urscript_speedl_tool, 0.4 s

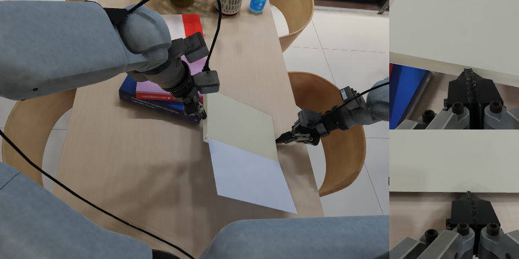R 312 707 409, -66 75 -1, 0 1 100, 0. L 84 592 405, 44 89 10, 22 0 -97, 0. Camera 718, 9 85 52, 99 -10 0

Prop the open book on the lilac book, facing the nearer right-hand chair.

speedl(in_tool([0.007, 0.085, 0.003, 0.00, -0.01, 0.00]), a=5) # right
rq_move(255) # right
speedl(in_tool([0.018, -0.082, 0.012, 0.00, 0.00, 0.00]), a=5) # left
rq_move(255) # left
